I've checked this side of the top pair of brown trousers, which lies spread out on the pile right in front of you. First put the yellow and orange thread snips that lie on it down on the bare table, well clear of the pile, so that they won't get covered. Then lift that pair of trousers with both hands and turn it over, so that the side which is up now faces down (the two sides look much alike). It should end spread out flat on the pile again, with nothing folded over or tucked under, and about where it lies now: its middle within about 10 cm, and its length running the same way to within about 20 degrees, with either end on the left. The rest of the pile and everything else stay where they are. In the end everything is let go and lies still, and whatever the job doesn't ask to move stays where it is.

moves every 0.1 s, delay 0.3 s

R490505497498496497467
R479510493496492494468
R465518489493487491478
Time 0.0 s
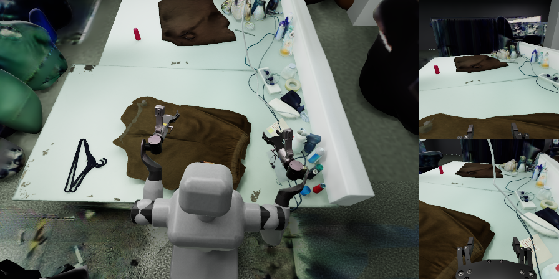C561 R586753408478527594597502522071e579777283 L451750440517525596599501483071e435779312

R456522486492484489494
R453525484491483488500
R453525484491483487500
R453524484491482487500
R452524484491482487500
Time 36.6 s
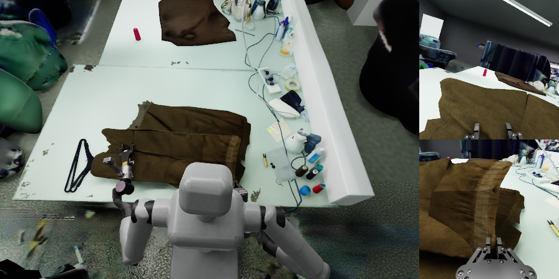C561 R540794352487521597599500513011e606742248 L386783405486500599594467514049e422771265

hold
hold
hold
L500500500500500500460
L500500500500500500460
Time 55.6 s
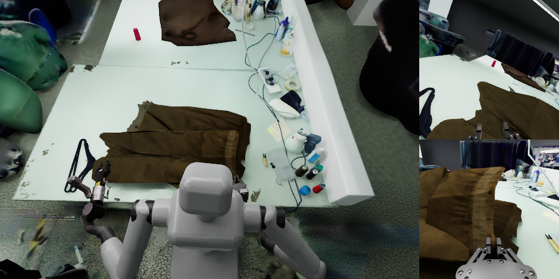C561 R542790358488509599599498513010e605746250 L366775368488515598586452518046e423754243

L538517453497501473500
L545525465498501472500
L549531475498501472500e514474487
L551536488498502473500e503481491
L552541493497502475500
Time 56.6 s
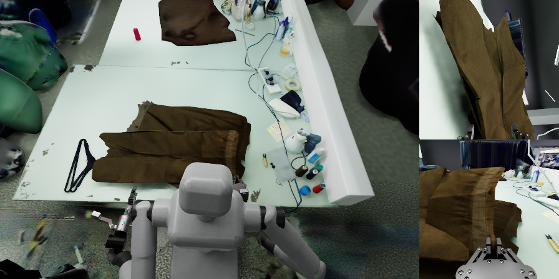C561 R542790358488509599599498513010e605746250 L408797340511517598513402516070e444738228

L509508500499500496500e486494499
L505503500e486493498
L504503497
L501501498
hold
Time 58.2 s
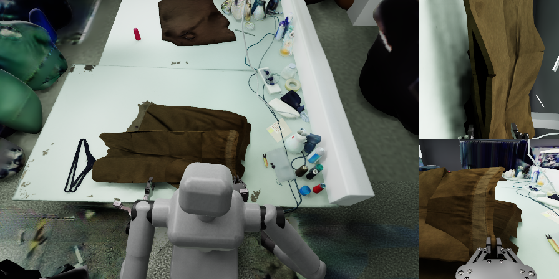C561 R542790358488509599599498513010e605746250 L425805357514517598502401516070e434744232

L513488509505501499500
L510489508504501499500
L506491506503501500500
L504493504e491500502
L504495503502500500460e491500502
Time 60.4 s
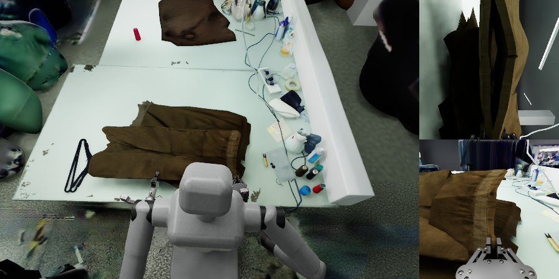C561 R542791359488510599599499512010e605746250 L432798365514506599501400506029e430748236

R498516497493498499525 Le492498501
R500510498496499499520 L502502498
R502502500499500500505 L498503498500500501475
R503500501 L497502498500500501476
R503500501 L497503499499500501476
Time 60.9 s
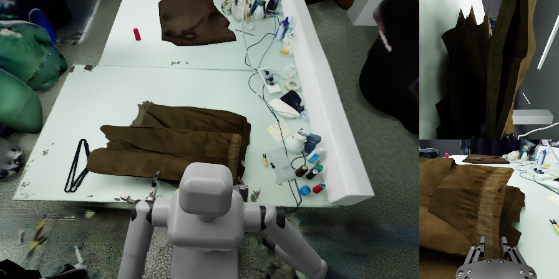C561 R542799358486523596599500514032e606746251 L433798365514505599500400505026e428747236

R508488501504501500500 L497502499
R514476501508501501500 L498502499
R529470494509500501500 L498501500
R541469488509499501500
R548474483507498500500e533447515 L498496503
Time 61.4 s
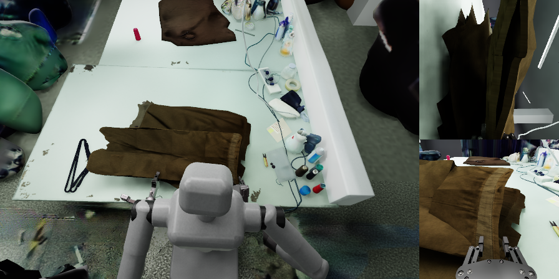C561 R543796358486520597599501515035e608743252 L433798365515506599501400505024e428747236

R549479481506497500500e531445523 L498492505500501500490
R544485482504497500500 L497483510501504500490
R537489484503497499500 L498477514502506500490
R528491488502498499500 L498469521503507500490
R522495491501499500500 L499464525503508499490
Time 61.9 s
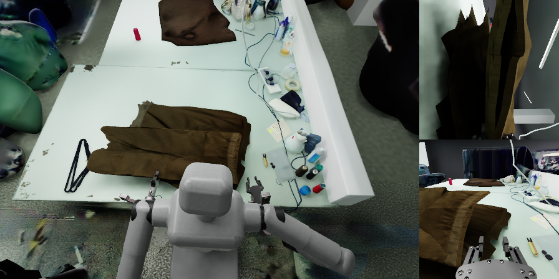C561 R564781352483504598598501517035e621723259 L432797366516507599501400507024e426747236

R515497494 L501460529503508501490
R511499496 L503460531503507502490
R506499498 L505459532504507502490
R505500500 L507459533504507501490
R504499501 L508460533504507501490
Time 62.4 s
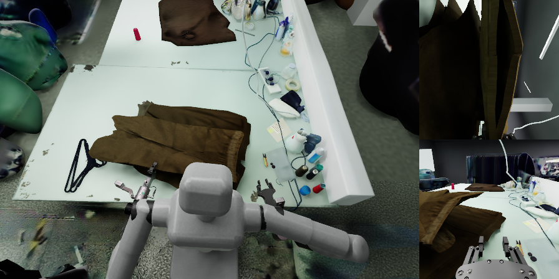C561 R574777348479500598598501521035e626711266 L431785376527508596502400508023e417748240

R503499501 L508460532504507502490e485516527
R504499501 L507465527503506502490e488514524
R503500501 L505468523504504501490
L505476516503503500490
L504481512503503500490
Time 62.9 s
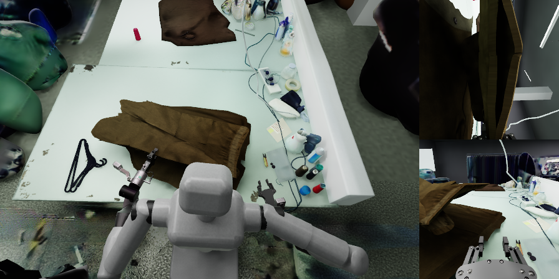C561 R575777347479500598598501521035e623711258 L433772391537509593506400507023e408753250

L503486506503502500490
Re496501493 L502489503
Re497501494 L502493501
L502493501
L502493501
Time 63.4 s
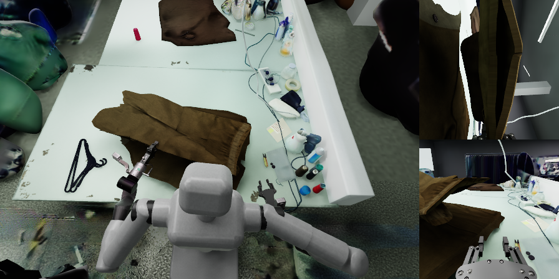C561 R576777347480500598598501520035e622711257 L434765396540508591508400505023e404755257

L502493501
L502494501
L501495501
L501497500
hold
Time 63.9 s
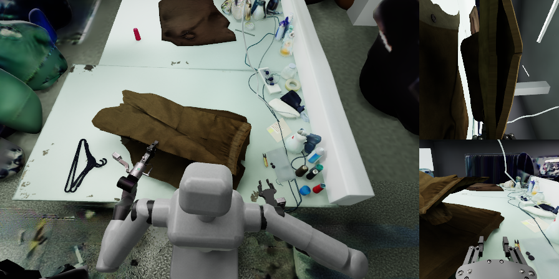C561 R576777348480500598598501520035e622711256 L434765397540507591508400504023e404755257

hold
hold
hold
R497501503503498490465 L501494502
R495501507506498481465 L501489503
R494502514509498469476 L502476508499502501490
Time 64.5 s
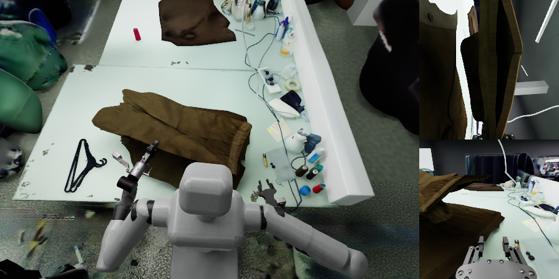C561 R576777348480500598598501520035e621712255 L434764397541506591507400503023e404756257

R492503517512498462495e470528464 L503468511
R493502519513498459500e468531468 L505461512500502502490e493507518
R494502520513499459500 L505462511500502501490e496510521
R491500519513497460500 L504461512501503501490
R489500519513497460500 L503461512
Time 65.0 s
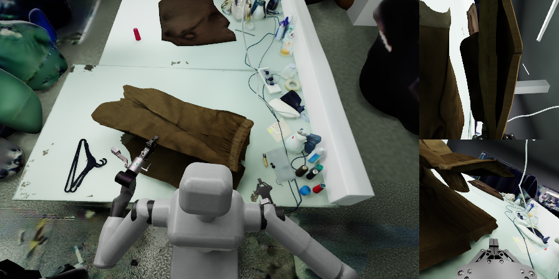C561 R570779352473498596584451523000e614719245 L435755400542509590508400506023e401755261

R482497523512498466500e491525501 L502468511500501501490e494508525
R475495526512498474500e491531505 L502474508500501501490e501512524
R463488533512499487500 L501481506
R454483538511499496500 L501485505501501500490
R448479540512498500500 L500494503
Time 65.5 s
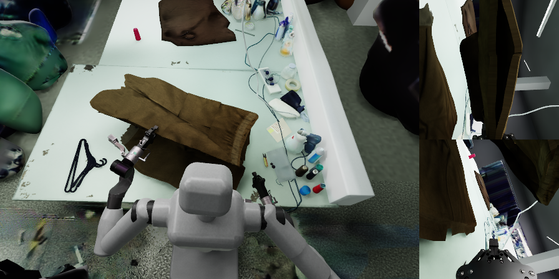C561 R563780362466499594531405510000e606732242 L437738405546510588509401507023e398758271

R447478540512498500500 L498498502e512514508
R448480540511499500500 L497502501e518518507
R448479539511499500500 L497499502
R448480539511499500500 L498500502
R448480539511499499500 L498502501
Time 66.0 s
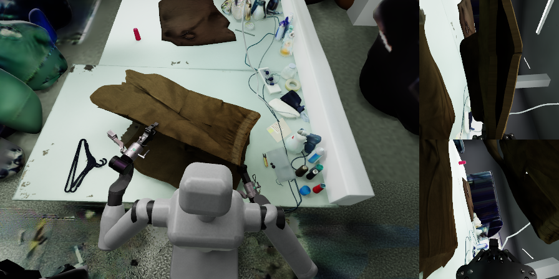C561 R540773380464485592521403492000e597756253 L438734406547510588510401506023e399762276

R448480539511499499500 L499502501e515513506
R447480539511499499500 L500502500e518516508
R447481539511498499500 L500498501
R448480539511498499500
R457482539508499500500
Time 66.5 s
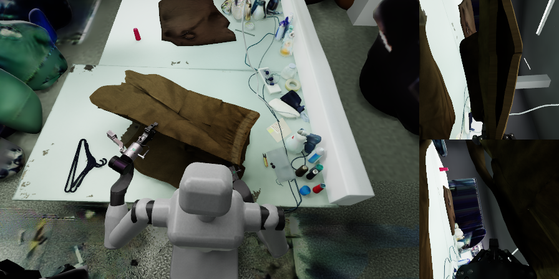C561 R512763401462467587519406472000e578775276 L438734406547510588509401506023e403766278

R464483537505499500500 Le515512508
R472484535e485497545 Le517513509
R476485534e490494544 L499497501
R477485534
R477485534
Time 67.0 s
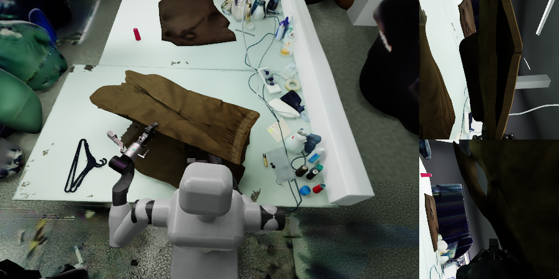C561 R493755418461458582519409463000e563780297 L438734406547510588509401507023e407769280

R480487535 Le514510507
R483490536e491483542 Le516511508
R491494531e499484537
R495497524
R500503520
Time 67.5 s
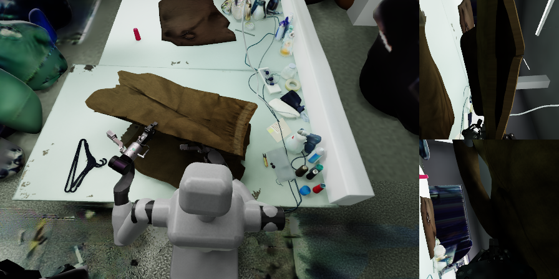C561 R483749435461458582520409463000e555776316 L437734406547510588509401506023e410771282

R503506520
R506506518e504489518 Le513508507
R506504515e507489517 Le514508507
R503502509
R503502506
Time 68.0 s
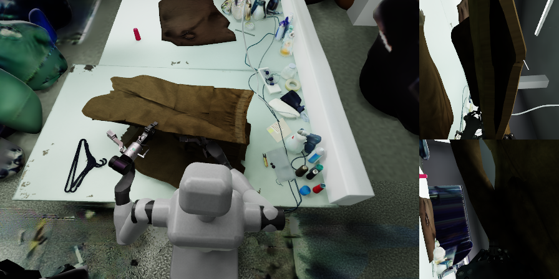C561 R482750447460458581520409462000e554770328 L438734406547510588509401506022e412772283

R502501503
hold
hold
hold
hold
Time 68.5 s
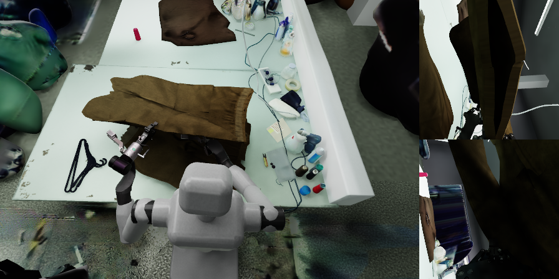C561 R483751450460458581519409462000e555768332 L438733406547510588509401506022e414774284

hold
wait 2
R499504494499500500500
R497507488
R495513481498500499500 L502503497500502500490
R493517477497500498500 L505505494500504500490
